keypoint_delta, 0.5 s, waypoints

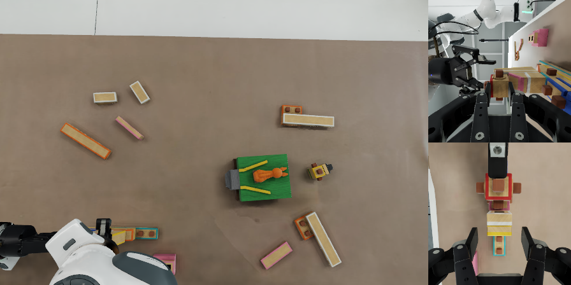R -248 700 -144, -26 97 0, 2 0 100, 59. L -331 719 -144, 100 -1 -3, 1 100 1, 31. Camera 864, 2 99 15, 100 -2 0

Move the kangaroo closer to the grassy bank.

R498508500501500505501500496 L499501500501470501501532501
